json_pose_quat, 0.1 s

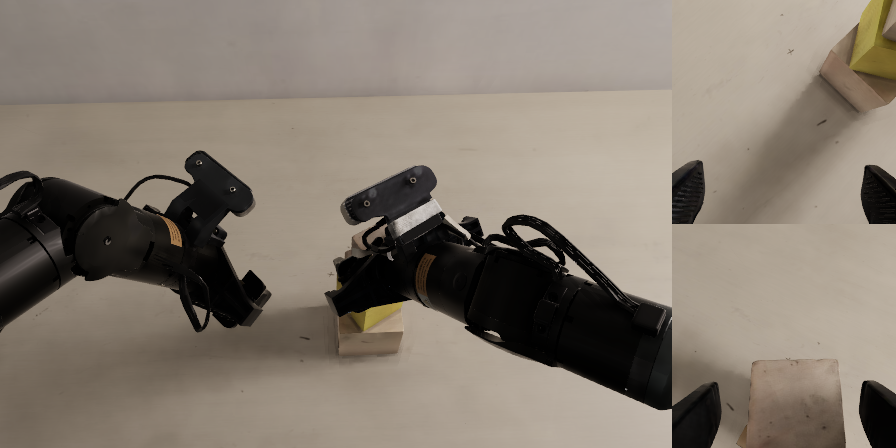R 276 -44 212, 61 36 -71, 50 -86 0, 77. L 264 109 190, 32 -31 -89, -70 -72 0, 85. Camera -8 0 684, 56 -1 -83, -1 -100 0
{"right": {"position": [0.276, -0.044, 0.212], "rotation": [0.100, -0.892, -0.240, -0.370], "gripper": 0.077}, "left": {"position": [0.264, 0.109, 0.190], "rotation": [0.087, 0.901, -0.367, 0.214], "gripper": 0.085}}

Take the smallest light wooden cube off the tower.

{"right": {"position": [0.278, -0.045, 0.209], "rotation": [0.097, -0.894, -0.237, -0.367], "gripper": 0.078}, "left": {"rotation": [0.087, 0.901, -0.368, 0.214], "gripper": 0.086}}
